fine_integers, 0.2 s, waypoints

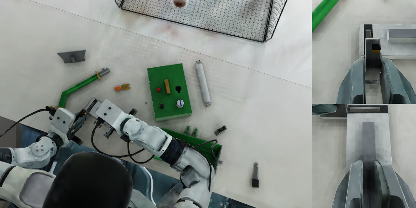R 232 125 22, 19 69 -70, 97 -26 1, 12. L 208 202 29, 83 -21 -51, -26 -97 -1, 12. Camera 83 -81 889, 26 10 -96, 33 -95 -1
23159,12495,2198,-20107,-15439,-8481,1183,20847,20168,2890,26070,-3469,14910,1176

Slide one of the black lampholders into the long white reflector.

23159,12495,2198,-20107,-15439,-8481,0,21476,20090,3090,25963,-3409,15140,0
